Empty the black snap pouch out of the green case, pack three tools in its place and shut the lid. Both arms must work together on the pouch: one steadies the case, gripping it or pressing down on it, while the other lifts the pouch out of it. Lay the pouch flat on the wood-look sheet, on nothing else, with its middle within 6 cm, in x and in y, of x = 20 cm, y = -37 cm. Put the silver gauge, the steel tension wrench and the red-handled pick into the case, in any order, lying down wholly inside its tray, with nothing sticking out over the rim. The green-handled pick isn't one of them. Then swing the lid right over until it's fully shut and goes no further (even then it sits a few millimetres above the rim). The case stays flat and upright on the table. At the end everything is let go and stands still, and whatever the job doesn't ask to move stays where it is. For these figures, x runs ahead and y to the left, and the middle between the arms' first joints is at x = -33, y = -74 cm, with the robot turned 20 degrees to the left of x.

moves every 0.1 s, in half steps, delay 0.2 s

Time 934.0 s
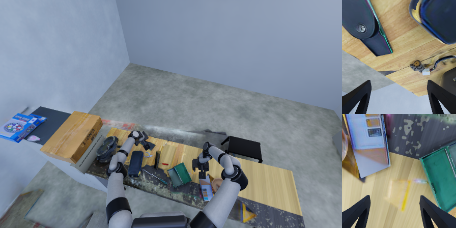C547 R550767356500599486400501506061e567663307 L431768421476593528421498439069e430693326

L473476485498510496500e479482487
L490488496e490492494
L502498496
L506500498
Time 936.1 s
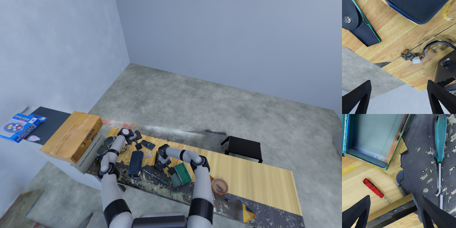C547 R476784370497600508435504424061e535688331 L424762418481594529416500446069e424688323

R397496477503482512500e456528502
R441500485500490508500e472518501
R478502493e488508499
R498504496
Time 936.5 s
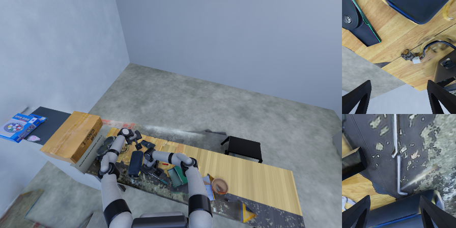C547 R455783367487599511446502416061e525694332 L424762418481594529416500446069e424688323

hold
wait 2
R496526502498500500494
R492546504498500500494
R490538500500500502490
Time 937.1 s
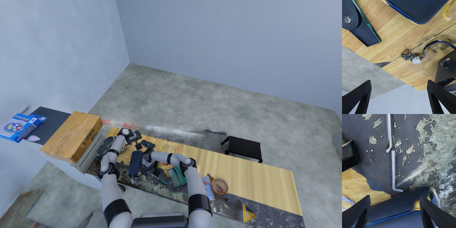C547 R454785367486599510446501416059e524696332 L424762418481594529416500446069e424688323

R482532493500498502488
R488532501500498500488
R488532499500498502490
R490528496500498502495
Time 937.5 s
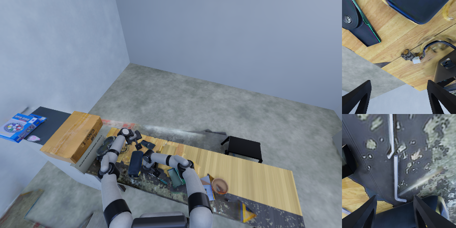C547 R453792368487599510446501416041e521700332 L424762418481594529416500446069e424688323

R494516498
R494514498
R494514500
R494514498
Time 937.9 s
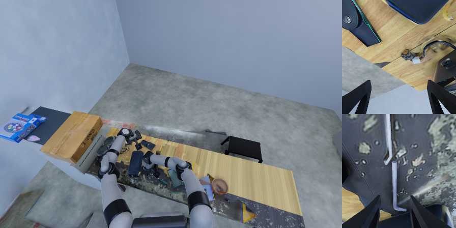C547 R452795368486599510446501416036e519703331 L424762418481594529416500446069e424688323

R496512498
R494512498
R496514498
R496514498
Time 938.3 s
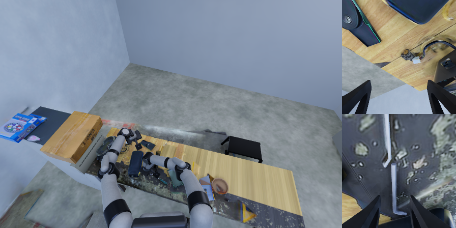C547 R452798368486599510446501416036e518704331 L424762418481594529416500446069e424688323

R496508498
R496504498
R496504498
R496504498
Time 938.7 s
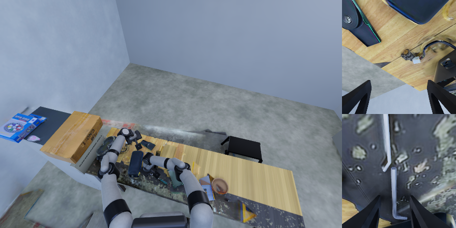C547 R452799368486599510446501416036e517705331 L424762418481594529416500446069e424688323

R496504498
R496504498
R496504498
R496504498
R496504498
R496504498
R496504498
R496504498
R498504498
R496502496
R496500496
R496500496
hold
R500500498500500500495
R500500498500500500495
R500502500500500500492
R500500498500500500492
R500500498500500500492
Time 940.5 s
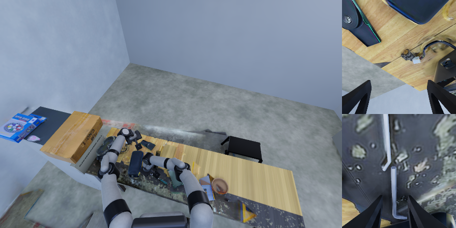C547 R452799368486598510446501416029e517705331 L424762418481594529416500446069e424688323

R500500498500500500492
R498500498500500500492
R498500498500500500492
R500500498498500500494
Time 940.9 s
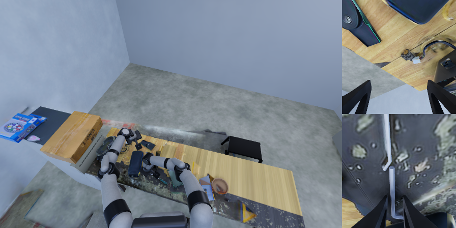C547 R452799368486598510446501416015e517705331 L424762418481594529416500446069e424688323

R500500498498500500494
R496500496500500500495
R498500496500500500506
R500492496
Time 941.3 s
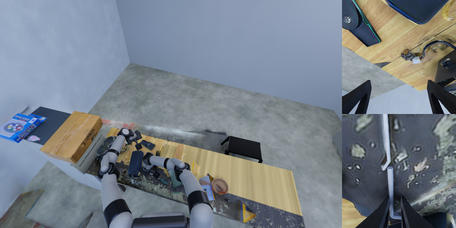C547 R452799368486598510447501415014e517705331 L424762418481594529416500446069e424688323

R504486496
R510466494
R518448497
R524428499
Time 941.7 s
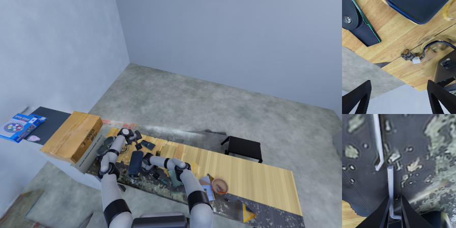C547 R451797366484598509446499416014e519703331 L424762418481594529416500446069e424688323

R524420501
R514444507
R506474508
R504494500
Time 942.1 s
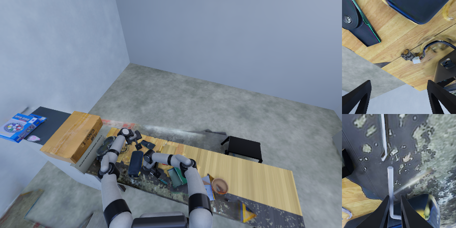C547 R455784366485598510447501416014e525697332 L424762418481594529416500446069e424688323

R502496498
R502496498
R502496498
R502498498
R502496498
hold
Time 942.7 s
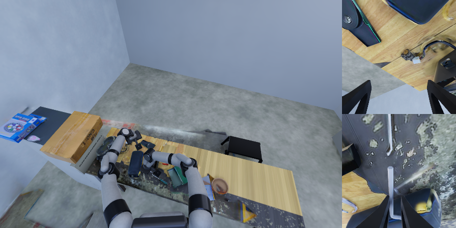C547 R455784366486598510446501416014e525695332 L424762418481594529416500446069e424688323

hold
hold
hold
hold
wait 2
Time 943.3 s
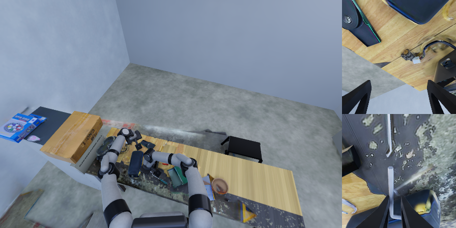C547 R455784366486599510447501416014e526695332 L424762418481594529416500446069e424688323

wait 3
R510502500e508496500
R534504504502508502500e530484499
R570506505504518502500e560466495
R614508507506530500500e587450488
R644504503504540498500e603438475
R658496493502550498500e608430463
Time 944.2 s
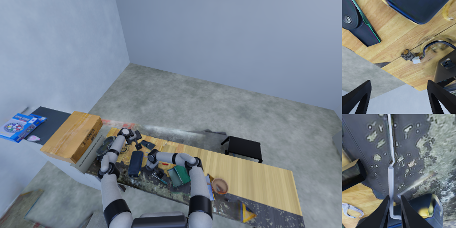C547 R466785364485598512438500422014e536689330 L424762418481594529416500446069e424688323

R657490481500558498500e602428451
R641486472500558498500e589434444
R613484475500550498500e566448449
R571488485500532498500e540466464
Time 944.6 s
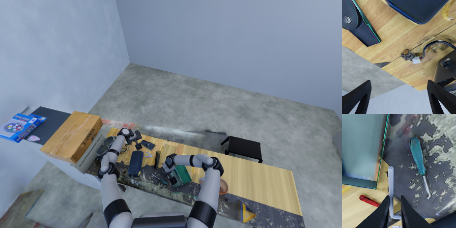C547 R492784359490598515416499446014e553679324 L424762418481594529416500446069e424688323

R528494497502514500500e515486485
R504498502
hold
R504502500
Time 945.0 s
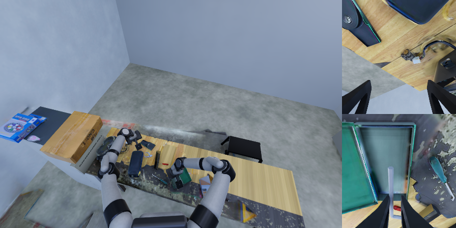C547 R504782356493599516407500463014e561672318 L424762418481594529416500446069e424688323

R504502500
R502504500
R502504498
R504504498
R504504498
R504502502
R502502502
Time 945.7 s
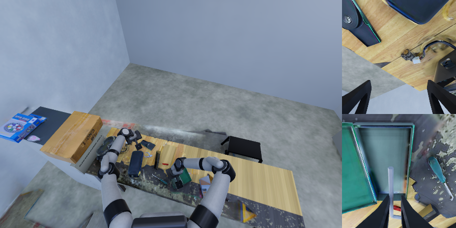C547 R504782356493599516407500463014e561673318 L424762418481594529416500446069e424688323

R502502502
R502502502
R502502502
R502528496
R504546492500504498500
R501542488
R502536496500502498500
R504532502
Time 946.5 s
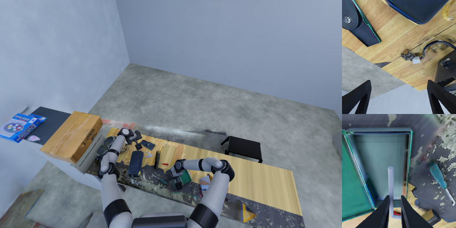C547 R503788354493599514407499464014e561675319 L424762418481594529416500446069e424688323

R506534500
R506526496
R504520502
R504518506
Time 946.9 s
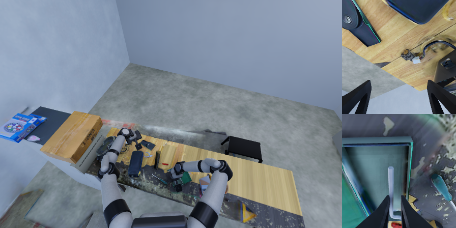C547 R504793353494599515406499465014e560679321 L424762418481594529416500446069e424688323

R504518502
R502518500
R502516502
R502516502
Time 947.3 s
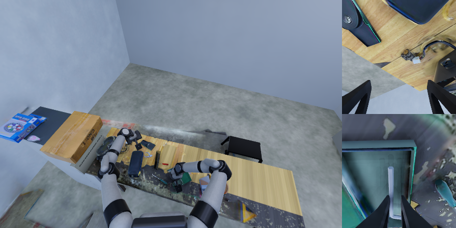C547 R504795354494599516406500465014e560681322 L424762418481594529416500446069e424688323

R502516502
R502512502
R504508502502500500514
R504506502502500500509
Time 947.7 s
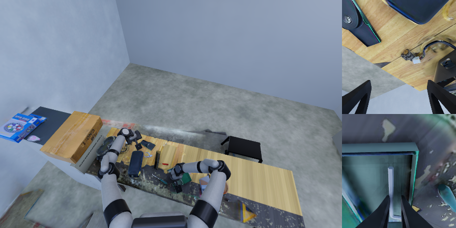C547 R504797354494599516406500465014e559682322 L424762418481594529416500446069e424688323

R502506500500500500505
R502504498
R504504500
R502504500
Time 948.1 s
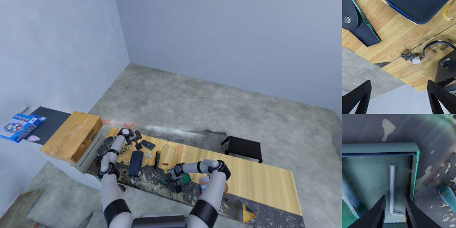C547 R504797354494599516406500466024e559682322 L424762418481594529416500446069e424688323

R502504500
R502504500
R504504500
R504504500
R502502500
hold
R502504500
hold
R504504500
R504502500
R504502502
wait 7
R500480498
R498456500
R493440516
R485438529
R472446547
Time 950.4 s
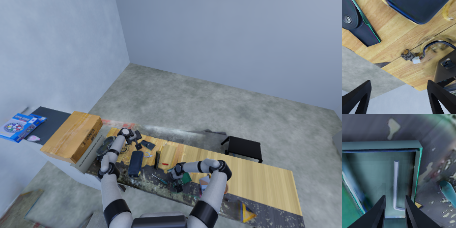C547 R505792355495599515406501465024e559679321 L424762418481594529416500446069e424688323

R472454553502504500500
R480472537500520500500
R487486519498532502500
R491494516498538502500
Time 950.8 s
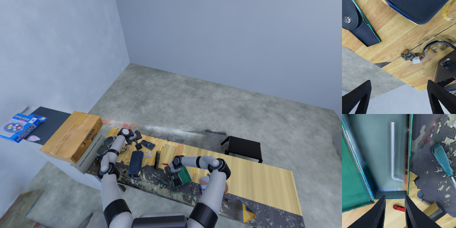C547 R501785362494599516405500468024e558676321 L424762418481594529416500446069e424688323

R489492516498538502500
R491494516498540502500
R491494516498540502500
R491496514496538502500
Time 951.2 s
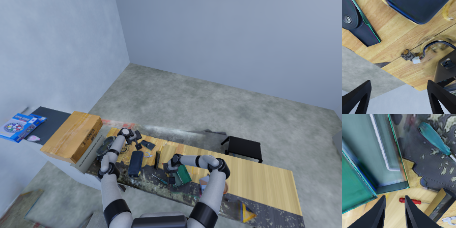C547 R499783366497599515400498497024e558677322 L424762418481594529416500446069e424688323

R491496514496538502500
R489498512496538502500
R489498512496538502500
R487498511496538504500
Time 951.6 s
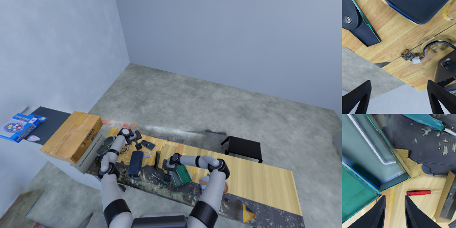C547 R498783369500599514402497521024e558679323 L424762418481594529416500446069e424688323

R485496511496538504500
R488498509496538502500
R486498507496538502500
R486498507496538504504
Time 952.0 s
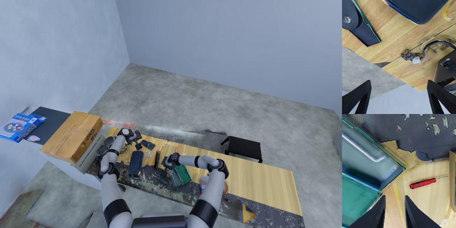C547 R497783373502599513414495550024e557682324 L424762418481594529416500446069e424688323

R486496507494538504500
R486498507494538504500
R484498507494536504500
R488500507494538502500
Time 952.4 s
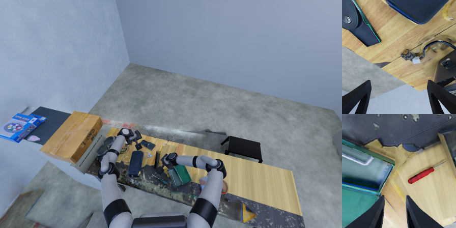C547 R495783375502599510430494571027e556685325 L424762418481594529416500446069e424688323

R490498510494540502500
R486498507494538504500
R486498507494538504500
R488500509494538504500
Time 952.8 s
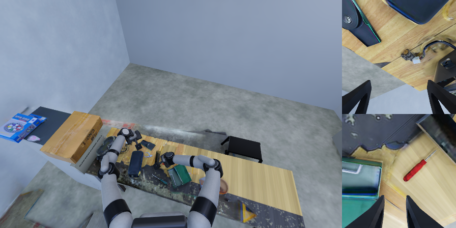C547 R494783377503600507452495588027e553689327 L424762418481594529416500446069e424688323

R486500509496538504500
R486500509496538504500
R484498509496538506500
R484498509496534506505
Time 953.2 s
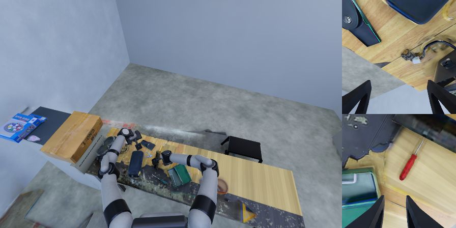C547 R493784380503600504478497597027e550693329 L424762418481594529416500446069e424688323

R486498507496530504505
R488500505496524504500
R486498505498524504500
R488498507498528504500
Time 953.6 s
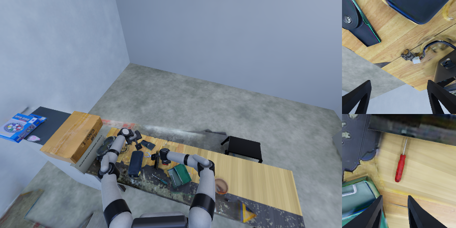C547 R491784382502600502499498600031e546697331 L424762418481594529416500446069e424688323

R488498505496526504500
R490498502498514502500
R492498500
R494496498
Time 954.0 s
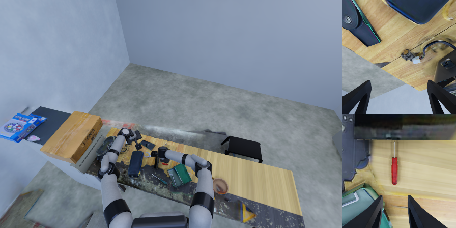C547 R490784384501600501514499599031e544699331 L424762418481594529416500446069e424688323

R494496498
R496496498
R496496498
R494496498
R494496498
R496496498
R496496498
R494496498
R494496498
R496496498
R492520498
R490542498498498502500
R490536496
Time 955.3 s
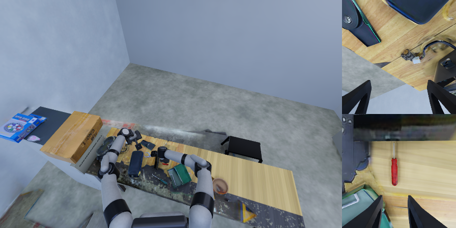C547 R490785384502600501515499599031e543701332 L424762418481594529416500446069e424688323

R488526499
R490528502
R490530500
R490526496
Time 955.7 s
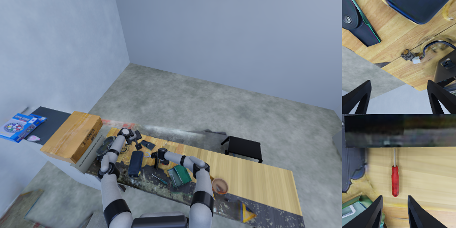C547 R489792384501600500514499599031e542705332 L424762418481594529416500446069e424688323

R492512500
R492508502500496502500
R494508502
R494510498
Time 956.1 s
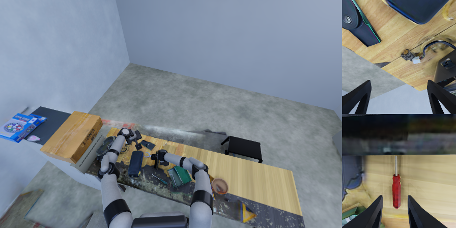C547 R489796384501600500514500599031e540707331 L424762418481594529416500446069e424688323

R494512496
R494510498
R494510500
R494512500
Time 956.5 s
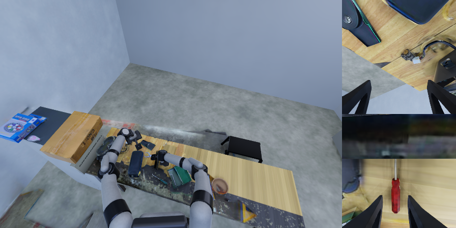C547 R489798383501600500514500599031e540708331 L424762418481594529416500446069e424688323

R494508500
R496502500
R496502500
R494502498
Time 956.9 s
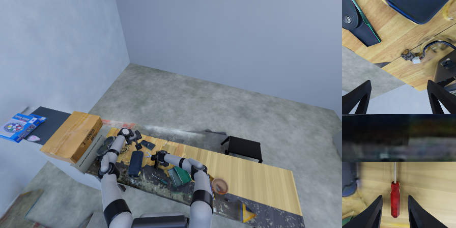C547 R488799384501600500513500599032e539709331 L424762418481594529416500446069e424688323

R494502498
R496502500
R496502498
R494502500
R494502500
R496502500
R494502498
R494502498
R496502500
R496500498
R494496498
R494496498
R496496500
R496498500500500502495
R496498500500500502495
R496498500500500502492
R496498500500500502492
R496498500500500502492
R496498500500500502492
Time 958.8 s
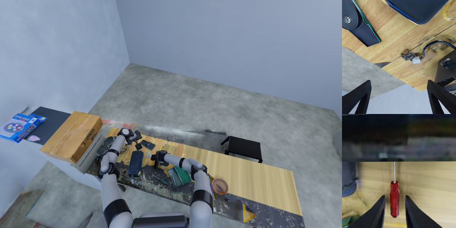C547 R489799384501600500514500599022e539709331 L424762418481594529416500446069e424688323

R496498498500500502492
R498498498500500500494
hold
R496498500
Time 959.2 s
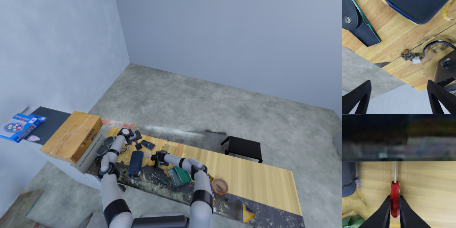C547 R489799384501600500513500599010e540709331 L424762418481594529416500446069e424688323

R496498500
R496498500
R496490500500500502495
R498482498500500502495
R502462498500500502495
R508444500500500500506
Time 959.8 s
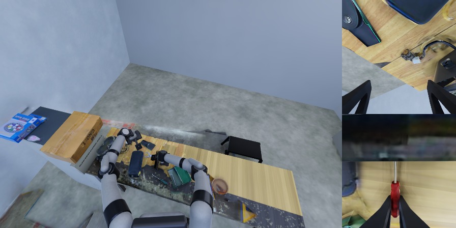C547 R488799383500600500513500599009e541708331 L424762418481594529416500446069e424688323

R510424502
R508416498
R504446496
R502478498
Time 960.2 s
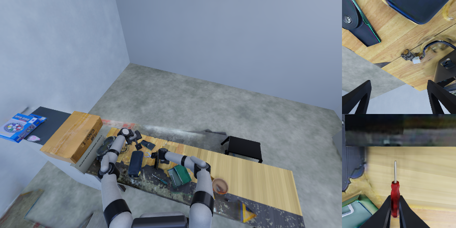C547 R490786384500600501513499599009e544702331 L424762418481594529416500446069e424688323

R498498492
R496500492
R496500492
R496500492
R498500492
R498500492
R498500494
